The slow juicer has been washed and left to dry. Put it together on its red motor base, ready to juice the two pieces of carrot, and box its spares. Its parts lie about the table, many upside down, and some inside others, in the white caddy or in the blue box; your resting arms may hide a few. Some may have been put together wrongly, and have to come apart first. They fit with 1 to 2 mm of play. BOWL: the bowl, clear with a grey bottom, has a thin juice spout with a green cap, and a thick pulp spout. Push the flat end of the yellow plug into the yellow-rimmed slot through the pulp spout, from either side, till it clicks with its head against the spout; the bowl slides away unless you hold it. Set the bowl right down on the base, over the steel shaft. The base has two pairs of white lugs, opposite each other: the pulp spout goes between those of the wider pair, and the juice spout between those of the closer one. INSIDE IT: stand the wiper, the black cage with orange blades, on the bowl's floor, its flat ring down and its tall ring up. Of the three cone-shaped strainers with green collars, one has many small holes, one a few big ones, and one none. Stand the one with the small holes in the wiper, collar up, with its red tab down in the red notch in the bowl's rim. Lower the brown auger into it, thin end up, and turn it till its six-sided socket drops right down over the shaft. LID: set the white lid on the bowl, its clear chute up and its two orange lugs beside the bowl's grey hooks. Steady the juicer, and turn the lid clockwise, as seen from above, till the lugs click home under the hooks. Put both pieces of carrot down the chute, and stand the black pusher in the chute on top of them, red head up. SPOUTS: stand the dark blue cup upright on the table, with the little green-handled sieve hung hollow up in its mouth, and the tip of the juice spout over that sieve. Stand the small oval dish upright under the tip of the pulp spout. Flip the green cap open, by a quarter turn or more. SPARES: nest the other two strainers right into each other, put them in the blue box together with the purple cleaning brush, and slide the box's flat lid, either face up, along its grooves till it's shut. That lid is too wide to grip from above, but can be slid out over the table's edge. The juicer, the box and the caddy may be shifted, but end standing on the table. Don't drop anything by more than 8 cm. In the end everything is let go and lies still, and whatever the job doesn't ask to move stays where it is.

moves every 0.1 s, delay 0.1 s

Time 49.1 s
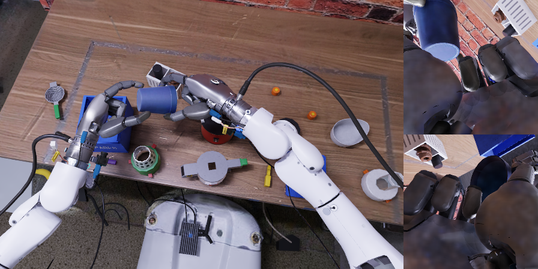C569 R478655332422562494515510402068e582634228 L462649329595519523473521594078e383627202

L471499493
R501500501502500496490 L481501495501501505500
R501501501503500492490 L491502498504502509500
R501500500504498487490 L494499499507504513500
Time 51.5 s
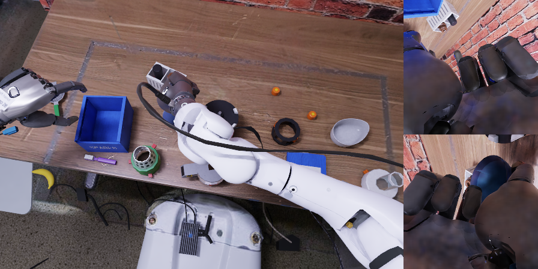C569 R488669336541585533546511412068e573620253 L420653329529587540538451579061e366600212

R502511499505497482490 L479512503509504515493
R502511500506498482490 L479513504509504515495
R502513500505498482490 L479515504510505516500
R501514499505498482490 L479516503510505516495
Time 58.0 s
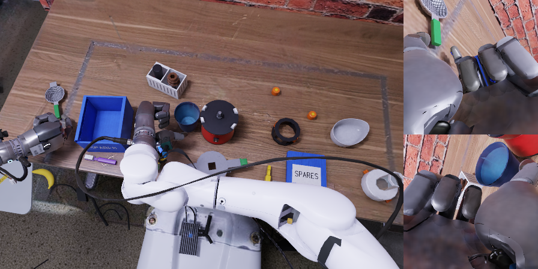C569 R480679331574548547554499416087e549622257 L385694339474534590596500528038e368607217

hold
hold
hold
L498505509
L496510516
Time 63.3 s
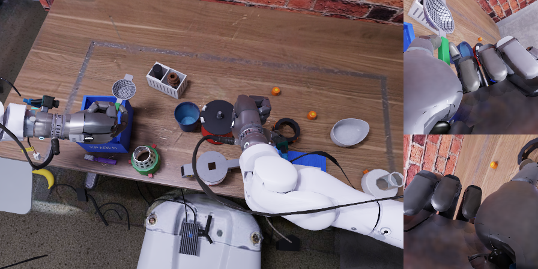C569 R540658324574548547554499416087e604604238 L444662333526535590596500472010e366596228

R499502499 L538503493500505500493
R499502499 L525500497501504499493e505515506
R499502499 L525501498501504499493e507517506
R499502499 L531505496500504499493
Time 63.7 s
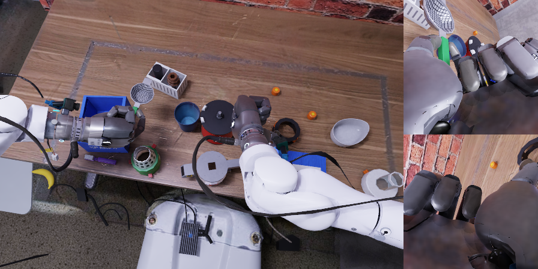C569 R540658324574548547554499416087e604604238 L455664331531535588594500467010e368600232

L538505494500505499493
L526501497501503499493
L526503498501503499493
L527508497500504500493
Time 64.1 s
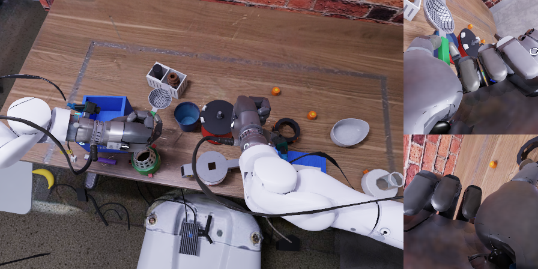C569 R540659324574548547554499416087e604604238 L466666329535535587593500462010e371606235

L528508495500504499493e508509514
L524504497501504499493e506503513
L515503498
L511503500500502500493
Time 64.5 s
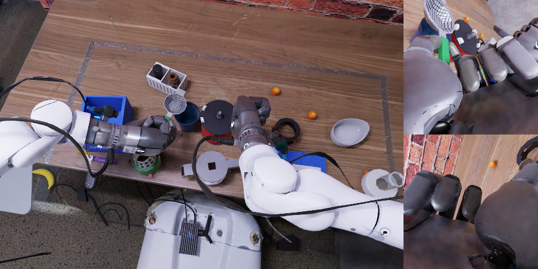C569 R540659324574548547554499416087e604604238 L476670327540535585591500458010e374610239

L509505500500502500493
L508506499
L507505499500502500493e501497508
L507505499e501495509
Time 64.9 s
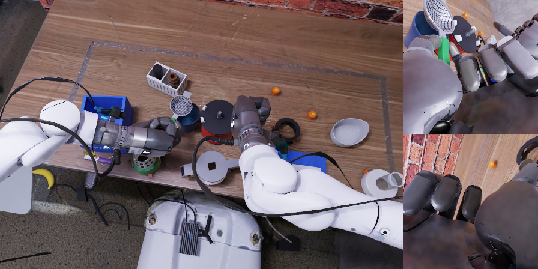C569 R540659324574548547554499416087e604604238 L479672326542535584589500455010e376612241

L504504501501502500493
L505504501
L505504500
L503502500
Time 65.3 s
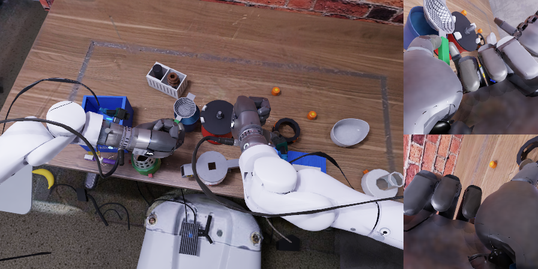C569 R540659324574548547554499416087e604604238 L481674326544535583589500454010e376612243

Le499495505
Le499495505
hold
hold
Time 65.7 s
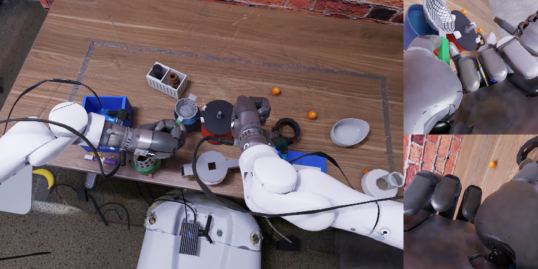C569 R540659324574548547554499416087e604604238 L482674326544535583589500453010e377611244

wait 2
L500500500498501499493
L500501500496502497493
L500500502496501496493
L500501502496500496493
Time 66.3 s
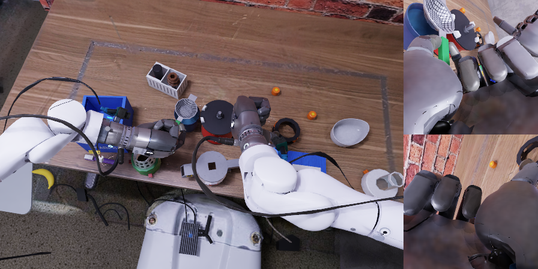C569 R540659324574548547554499416087e604604238 L481674326546536581588496452010e377611244

L501501501496501497493e501496508
L501502500495501497493e501494509
L499502502496501497493
L499502502496501496493
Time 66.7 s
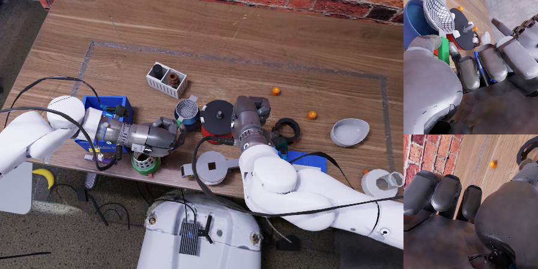C569 R540659324574548547554499416087e604604238 L482675326548539579587489452010e378611247

L500504500496501497493
L501506500497501497493e502498507
L501508500e502497508
L499510501
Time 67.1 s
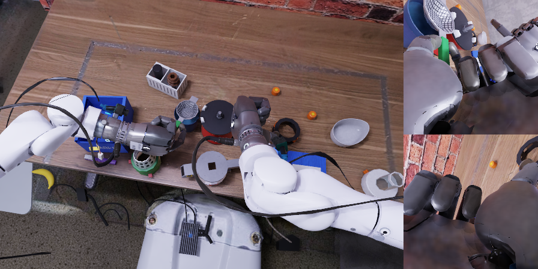C569 R540659324574548547554499416087e604604238 L482677326551540576586483451010e379612248

L499509501
L501506500
L501506499
L501507498e500495506
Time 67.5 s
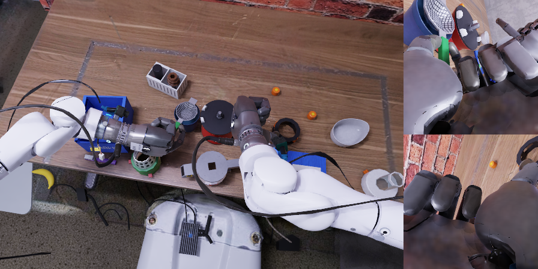C569 R540659324574548547554499416087e604604238 L481680327551540576586483452010e380612249

L501508498e500494507
L499506500
L499503500
L499503499
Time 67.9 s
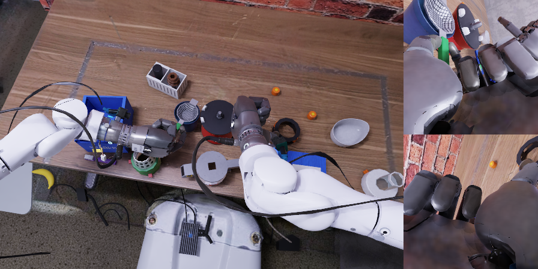C569 R540659324574548547554499416087e604604238 L482682327551539576586483451010e380611251

L500502498
L500502498
L500502498
L500502498
hold
L500501499499500500528
L500501500499500500528
L500500500500500500518
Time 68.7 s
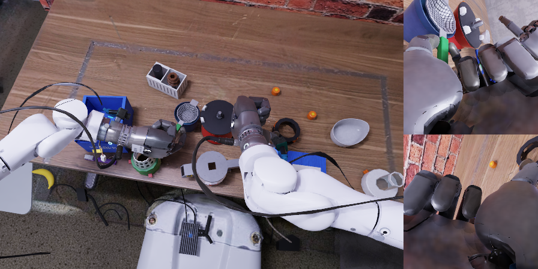C569 R540659324574548547554499416087e604604238 L482682326551540576586483451022e380611251

L501498501
L501498501
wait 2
L495495493
L492493486
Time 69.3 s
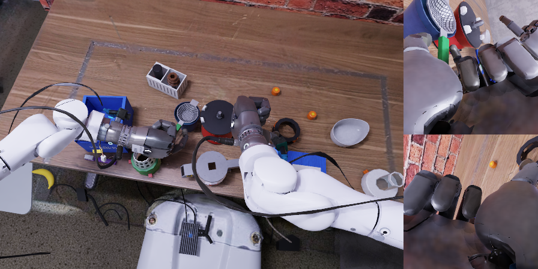C569 R540659324574548547554499416087e604604238 L482682326551540576586483451032e380611251

L490495483
L493499488
L494499491
L495498491
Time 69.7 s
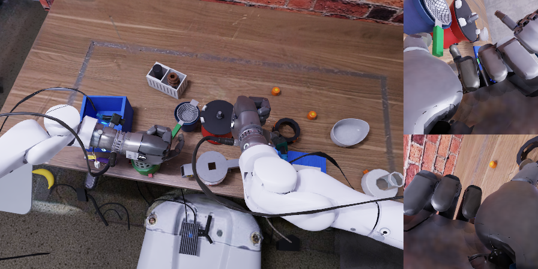C569 R540659324574548547554499416087e604604238 L479680321551540576586483451032e376607248

L495498491
L495499492
L495499493
L495498493e495490498
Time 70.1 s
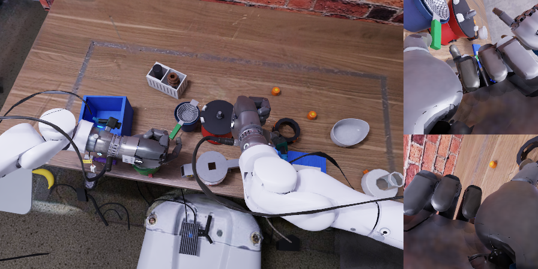C569 R540659324574548547554499416087e604604238 L477679318551540576586483451033e374604246

L495498493e495490498
L496499495
L498500498
hold
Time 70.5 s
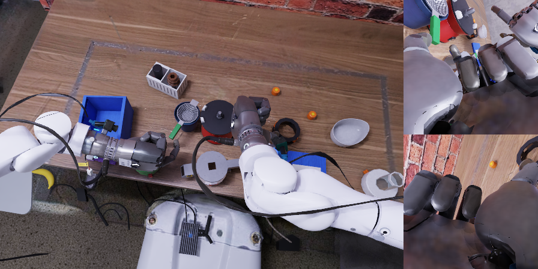C569 R540659324574548547554499416087e604604238 L476678317551540576586483451033e372601245

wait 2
R495502496498500503500 L497497499498495500500
R489503491496500507500 L494493500495491499500
R479504486496500509500 L488488499494490499500
R474505482496501509500 L484484501494488499500
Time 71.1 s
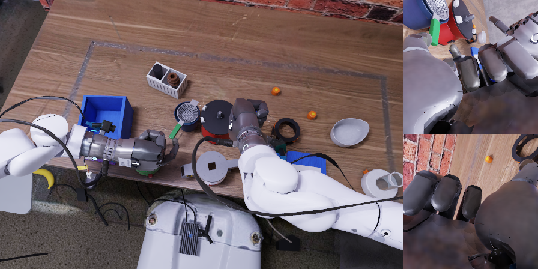C569 R537660321571555544554499416087e604605238 L475675317545543578589479460033e371598244

R473507481495500508500 L484485501495490500500
R473507481495500508500 L482486500494490500500
R473507480496501508500 L480485502494489499500
R472507480496500508500 L480488499494490500500
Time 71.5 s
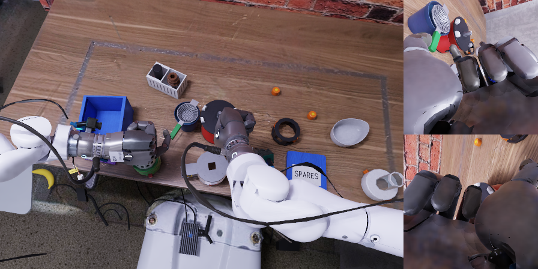C569 R527663313565565539553499415087e601608239 L469667319533548581594474477033e367590239

R472509480495500508505 L479494495492489500500
R472510479495501508505 L476494496491487499500
R473510479496500507500 L476494497492487499500e495502469
R475512480495500508500 L476496496492487499500e495515465
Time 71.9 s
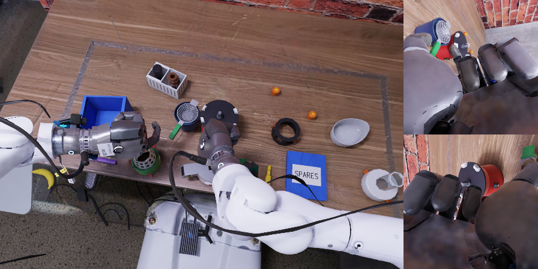C569 R516666306557575534552500414091e597614239 L462662321522553582596472493033e366587231

R478512482495500508500 L480496497493488498500
R481510486496500506500 L485496499494490498500
R485509488497500505500 L488495501496493499500e501519480
R491506493498500504500 L492497501498496499500e502521484
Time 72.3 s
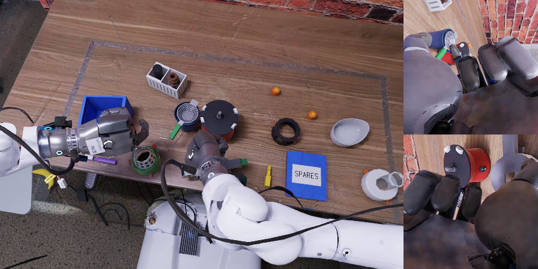C569 R507671299550582530552500414091e595618238 L455660320510561579595471510033e364592221

R496508496498501503500 L493494504498494498500
R498509498498501503500 L492494504497492498500
R499509498498500503500e504496499 L492496502497493499500
R500508499499500503500e505495500 L492499500497494499500e502511490
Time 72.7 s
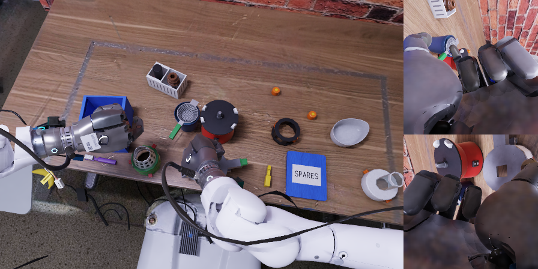C569 R505674297546585527551500414091e594619237 L451659321505564577593470520033e365597216

R501507500499500502500 L492499500497495499500e503512490
R501506500 L495497502498496499500
R501502501 L495497503498493499500
L494499502496491499500
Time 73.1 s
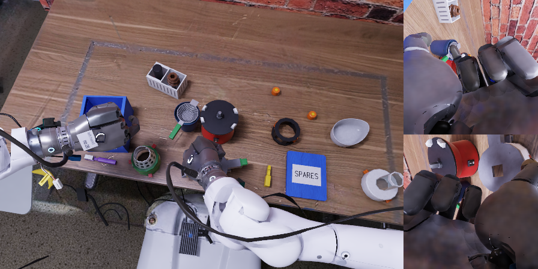C569 R505676297543586525551500414091e596618236 L449659321499567574591470528033e366600214

L496500500497495499500
hold
hold
hold
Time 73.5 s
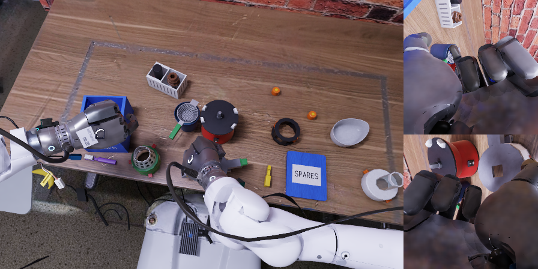C569 R505677297544586525551500414091e596618236 L448659322496569572589470534033e366601212

hold
R504508503
R507515505500501501500
R508515503
R507513502
R505511502
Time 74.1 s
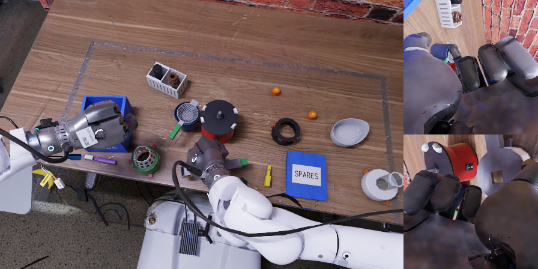C569 R507681299543587525550500414091e597618234 L447659321496569572589470534033e366601212

R506511502
R505509501
R504508501
R504508501
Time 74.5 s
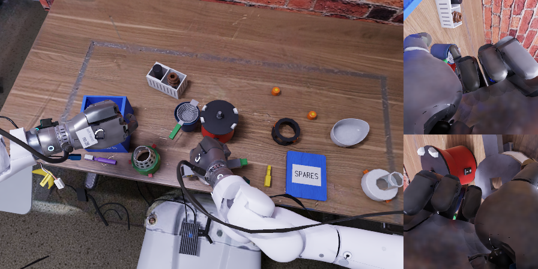C569 R509684300543587525550501414091e598618233 L447659321496569572589470534033e366601212

R504508501
R504508500
R502506499
R501504499499500499460
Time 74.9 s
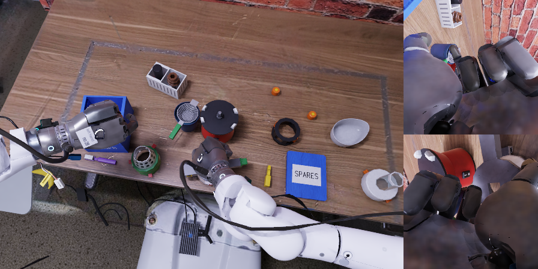C569 R510687300543587525550500414091e598618233 L447659321496569572589470534033e366601212

R500502500500500499460
R500501500500500500460
R501501499499500500460
R501501499499500500460
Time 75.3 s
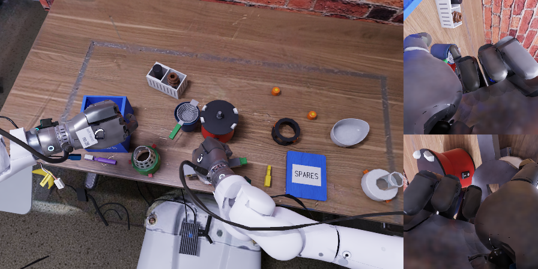C569 R510687301543587525550500414087e598618233 L447659321496569572589470534033e366601212

hold
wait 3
R500488499 L501500499496500496500
R500474499 L502499499493500493500
R498465504502500505490 L504498499490501490500
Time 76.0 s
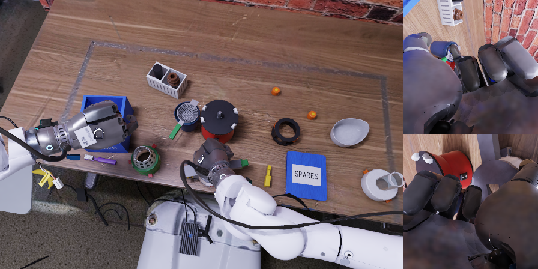C569 R511684298544587522550497413087e600617232 L448659321500573568587467536033e366600214

R497463507503501510490 L508497498487501488500
R499470505503503515490 L509496498486501487500
R498474504504503519490 L510495498487501487500
R500479502503503519490 L511496497487501488508e504508515
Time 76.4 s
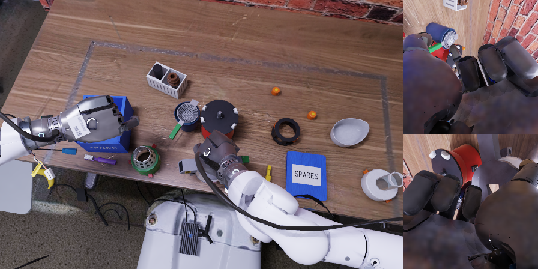C569 R510674299530593524548507413087e605612229 L452657319514583554581459541033e366600219

R500481500502503519490 L512496495487502487508e505511515
R499481501502503519490 L515493496487501486512
R500482501502503519490 L514494497486501487509
R500483501503504519490 L515495495486501487512
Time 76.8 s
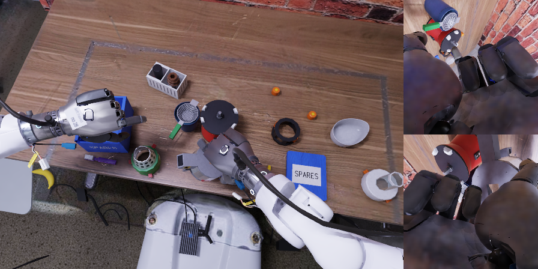C569 R509668299504597524540520411087e612605218 L457655315532588536573453549045e368603224

R501484501503504519490 L515495496487501487509e509518512
R500486499502503519490 L516495494487501487512e511521511
R500487500502503518490 L518493495486501485509
R500488500502503518490 L518493495486501486512
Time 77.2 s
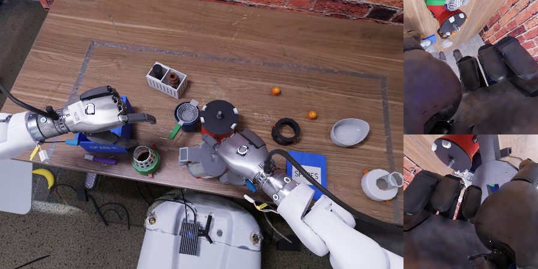C569 R509663298478594526528532409087e616599210 L464653312550585517564450558061e371608229

R500489499502503519490 L517495495486501486509
R500491499502503519490 L518495493487501486511
R500493498501503518490 L518497493486501486508
R499494498501502518490 L518496492486502486512
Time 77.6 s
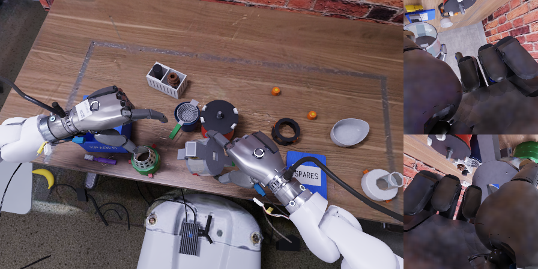C569 R509658297454584529514539409087e617597205 L470651309567574500555451567075e375615232

R499494498502502518490 L518497493486502487509
R499495498502503519490e496515495 L519497493486501486511
R498495497501503519490e494518496 L519497492486501486508
R498496498501503519490 L520499491485502486505
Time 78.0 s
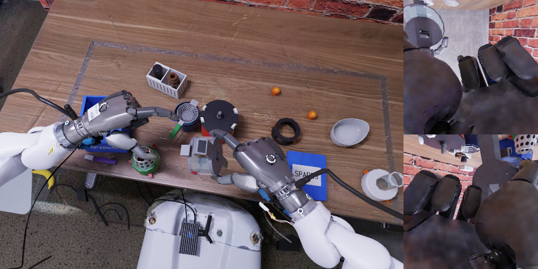C569 R509656296434568532499542409087e616600204 L477648306580558485546455576090e380621235

R498496499502503519490 L519499491486502487500
R498498499501501511490 L513500494492501492500e507506506
R498500498500501509490 L511501495493501493500e506504505
R498496500501502511490 L511500497492501493500
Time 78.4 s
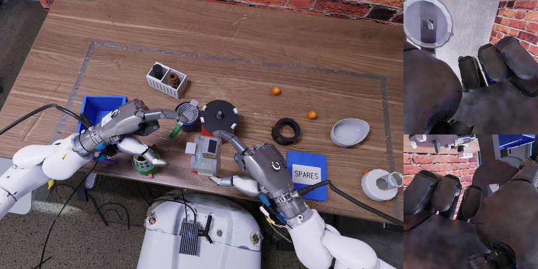C569 R508655296422552535487542410087e614607203 L483648303588541476541461583093e385626236

R497498499501502511490 L512501495492501493500
R498499499501501508490e493515496 L509501496495501495500
R498498499501501508490e492516494 L507501497496501496500
R499497500502501509490 L507500498496501496500
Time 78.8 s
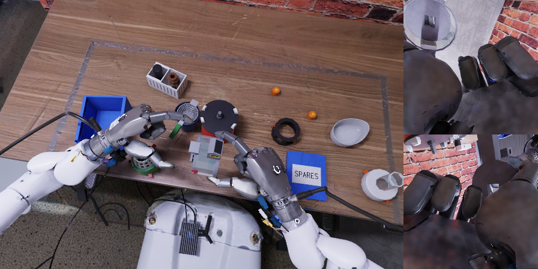C569 R508655295417541537480540410087e611612203 L487648302591531472538465586093e388629237

R499497500502502510490 L508501497495501496500
R499498501501502510490 L508501497496501496500
R498498499501502514490 L506501498498500497500
R498499499501502517490e477532491 L503500500
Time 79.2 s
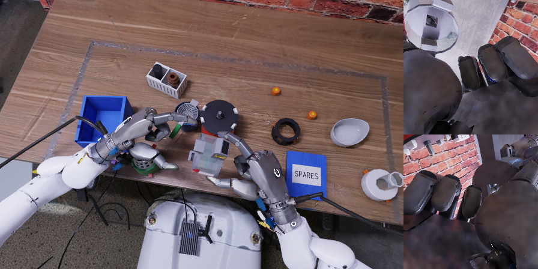C569 R508654295412528539472537411087e607619203 L489648301592524469537468587093e390631237

R498501499501502516490e475532488 Le497496504
R501501500501503513490 Le496495504
R501499502501502507490
R499498501
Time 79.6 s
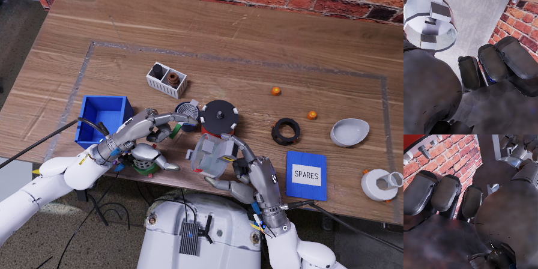C569 R507655294410510541463531412087e600628201 L489648300592523469537468587093e390631238

R500496501
R499496501
R499496501
R499496501
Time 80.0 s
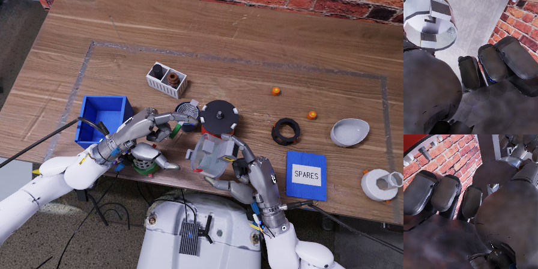C569 R507655295410510542463531412087e599629201 L490648301592523470537468587093e390631238

R500497501
R500498500
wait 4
L508502496
L514503493
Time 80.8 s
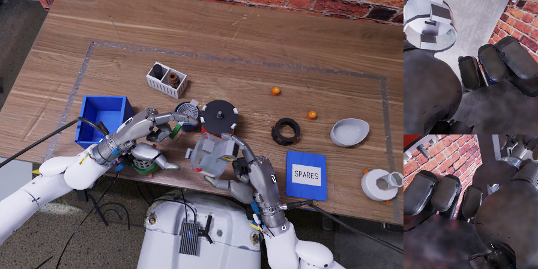C569 R507655295410509542463531413087e599629201 L490648300592523470537468587093e390631238

L512501494500501500500
L510501496
L510502497
L510502496
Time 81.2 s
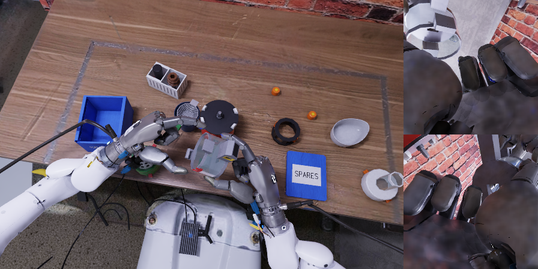C569 R507655295410509542463531413087e599629201 L494649299592524469538468587093e391632237

L508502496
L507502497
L507501497
L507501497
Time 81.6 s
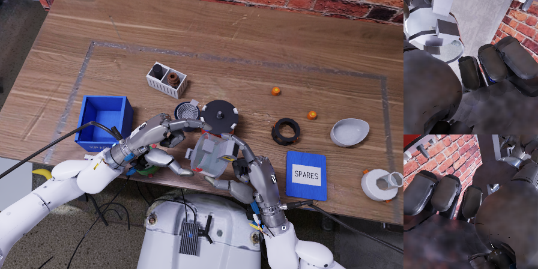C569 R507655295410509542463531413087e599629201 L498650298592524469538468587093e393633237

L506501497
L504501498500500499460
L502501498500500499460
L501501499500500500460e498498503
